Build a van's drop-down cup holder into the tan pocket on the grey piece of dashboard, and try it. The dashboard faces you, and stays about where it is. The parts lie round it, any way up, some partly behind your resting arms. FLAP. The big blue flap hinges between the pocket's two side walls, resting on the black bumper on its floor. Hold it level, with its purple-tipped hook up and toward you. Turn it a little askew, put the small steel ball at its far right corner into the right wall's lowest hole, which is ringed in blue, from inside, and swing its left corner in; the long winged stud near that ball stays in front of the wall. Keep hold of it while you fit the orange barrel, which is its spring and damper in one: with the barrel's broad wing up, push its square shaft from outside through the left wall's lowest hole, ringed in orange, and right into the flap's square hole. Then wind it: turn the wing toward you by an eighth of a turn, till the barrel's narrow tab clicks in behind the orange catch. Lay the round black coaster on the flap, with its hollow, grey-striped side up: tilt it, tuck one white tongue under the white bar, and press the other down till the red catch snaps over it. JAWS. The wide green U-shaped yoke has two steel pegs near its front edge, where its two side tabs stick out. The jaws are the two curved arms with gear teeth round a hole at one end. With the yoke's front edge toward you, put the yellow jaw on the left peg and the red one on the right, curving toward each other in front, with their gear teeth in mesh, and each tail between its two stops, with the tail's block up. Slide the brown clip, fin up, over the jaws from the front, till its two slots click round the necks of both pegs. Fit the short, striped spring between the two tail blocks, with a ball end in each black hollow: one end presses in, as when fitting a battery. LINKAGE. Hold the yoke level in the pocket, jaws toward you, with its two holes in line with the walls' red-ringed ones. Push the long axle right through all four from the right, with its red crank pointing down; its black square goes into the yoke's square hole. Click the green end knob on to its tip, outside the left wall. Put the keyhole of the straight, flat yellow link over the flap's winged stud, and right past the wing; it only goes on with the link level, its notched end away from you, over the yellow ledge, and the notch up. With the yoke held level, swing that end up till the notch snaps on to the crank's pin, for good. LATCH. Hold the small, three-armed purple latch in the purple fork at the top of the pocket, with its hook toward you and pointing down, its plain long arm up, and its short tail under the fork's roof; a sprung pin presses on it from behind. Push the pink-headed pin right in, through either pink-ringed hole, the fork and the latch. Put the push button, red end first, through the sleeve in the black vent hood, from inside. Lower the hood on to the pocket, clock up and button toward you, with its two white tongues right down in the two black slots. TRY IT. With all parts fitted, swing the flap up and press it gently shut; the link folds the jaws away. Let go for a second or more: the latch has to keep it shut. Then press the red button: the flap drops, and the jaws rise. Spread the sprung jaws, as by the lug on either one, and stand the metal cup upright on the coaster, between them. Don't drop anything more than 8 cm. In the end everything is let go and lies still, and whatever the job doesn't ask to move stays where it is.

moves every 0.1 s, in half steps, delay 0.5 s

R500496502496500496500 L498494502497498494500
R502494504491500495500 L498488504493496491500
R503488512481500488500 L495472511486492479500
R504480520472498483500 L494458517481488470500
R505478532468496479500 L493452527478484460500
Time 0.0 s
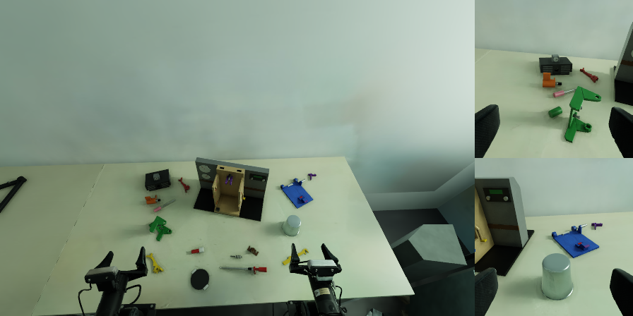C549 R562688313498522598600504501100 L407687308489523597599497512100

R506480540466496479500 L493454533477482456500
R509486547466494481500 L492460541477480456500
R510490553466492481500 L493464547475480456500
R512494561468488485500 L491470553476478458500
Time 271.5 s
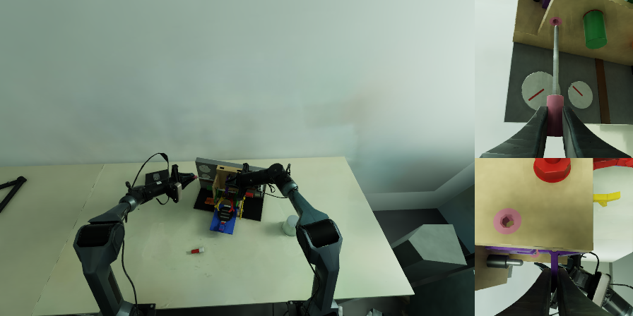C549 R490682372419556518482506402005 L452689387577527558492594466014

R502504500
hold
hold
hold
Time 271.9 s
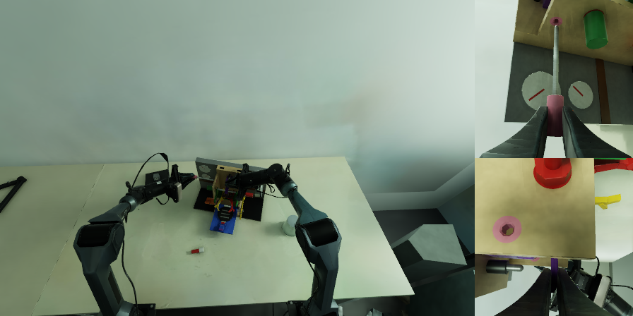C549 R489684372419556517482504402005 L452689387577527558492594466014

hold
hold
R500502500
R500500502
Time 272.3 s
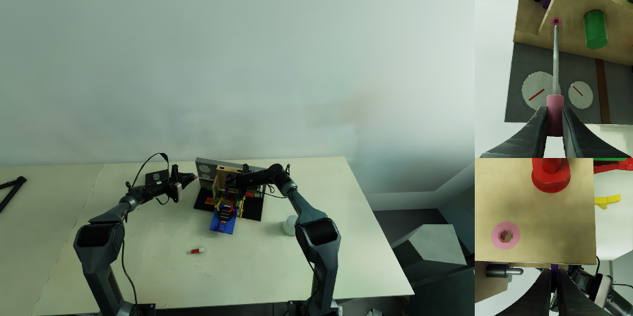C549 R490684373418555517481503402005 L452689387577527558492594466014

R501500506
R501498510
R501494514
R502490518
R504490520
R504492520
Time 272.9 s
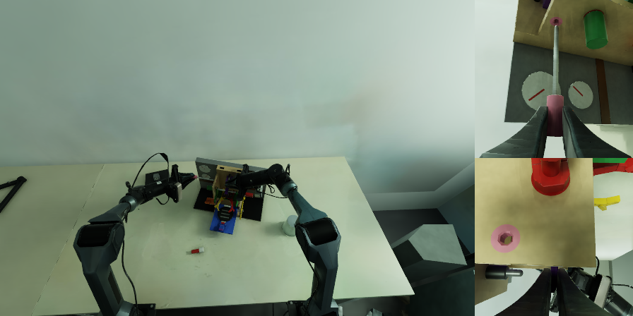C549 R490684373418555517482503402005 L452689387577527558492594466014

R504494520
R504494520
R504494520
R504494516
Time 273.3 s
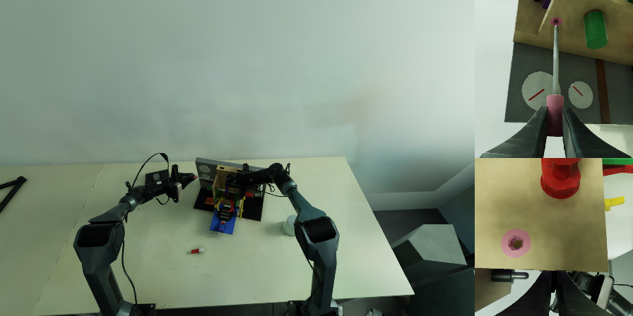C549 R490684375418555516482502402005 L452689387577527558492594466014

R503494510
R503494510
R503494510
R503494510
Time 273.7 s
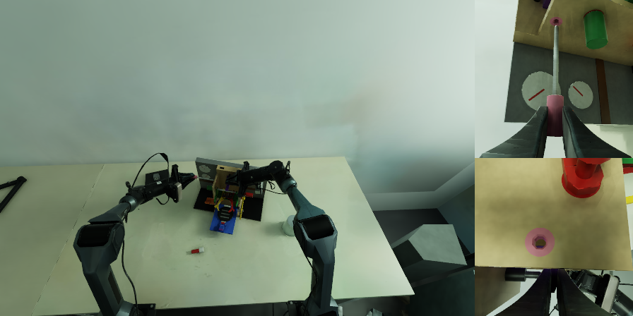C549 R490684377418555516482502402005 L452689387577527558492594466014

R503494508
R501496508
R500496504
R500496504
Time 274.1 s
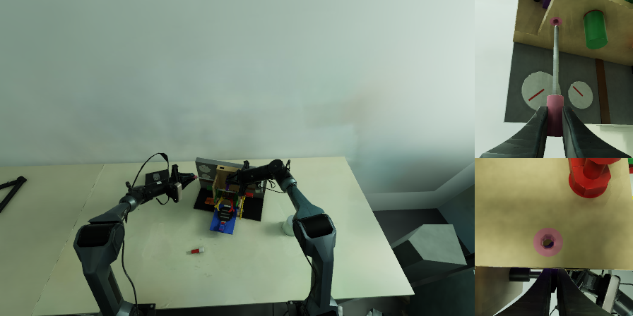C549 R490684377418555515483502401005 L452689387577527558492594466014

hold
hold
hold
hold
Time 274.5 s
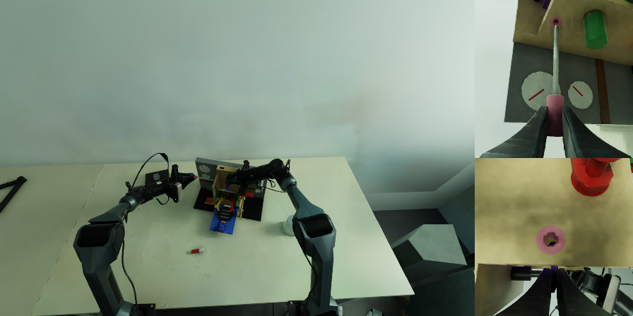C549 R490684378418555515483502401005 L452689387577527558492594466014

R500496502
R502494504 L502500500
R502494504 L506500499
R502494502500502500495 L510500499500502498490
L512500499
L512500499502504498490
L514498499
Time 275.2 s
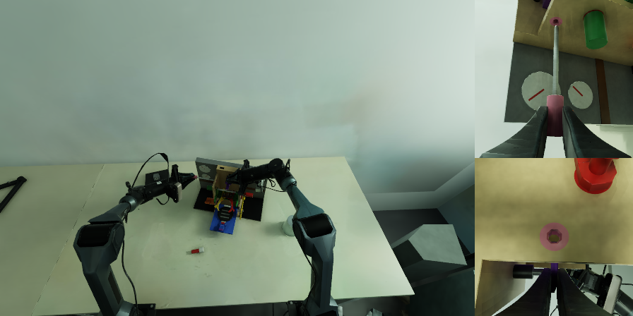C549 R491683378418555516482502402005 L452689387577527558492594466014

L518498498
L520498496
L526498495
L528500495
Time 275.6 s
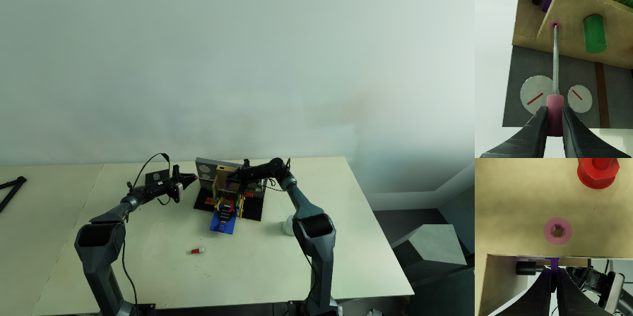C549 R491683379418555516482502402005 L453689387577527557493594466014

L526500497
L518500498
L516500498
L512500499
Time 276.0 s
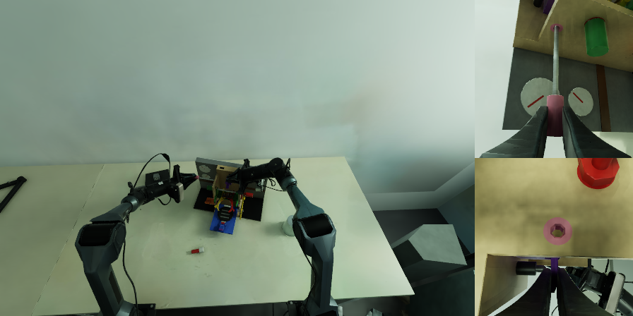C549 R491683379418555516482502402005 L455689386578526557494594466014

L514500499
L514498499
L512498499
L512498499
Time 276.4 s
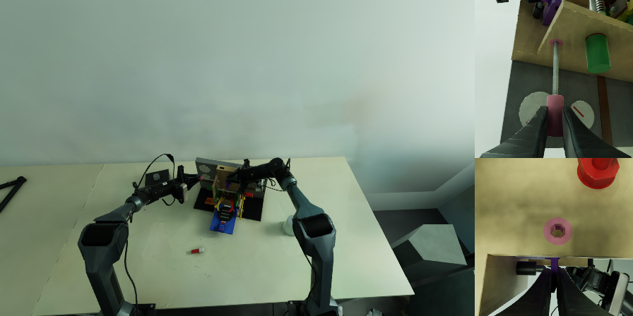C549 R491683379418555516482502402005 L459689386579526556494594466014

L512498499
L512498499
L508498499
L504498500
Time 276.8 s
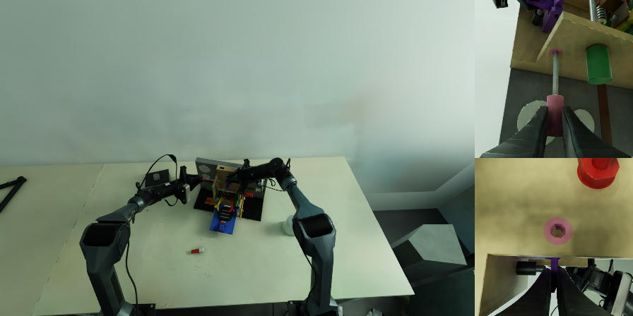C549 R491683379418555516482502402005 L462689385579525556494594466014

hold
hold
hold
hold
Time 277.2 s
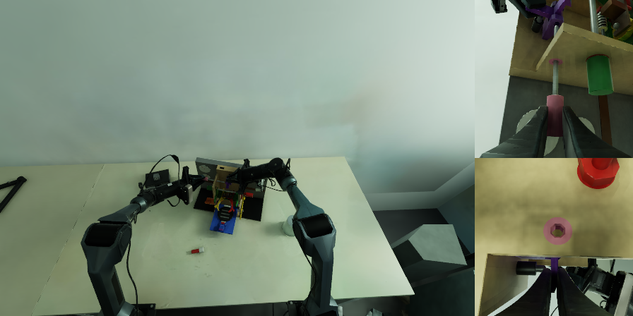C549 R491683379418555517481502402005 L464689385579525555494594466014

hold
hold
hold
hold
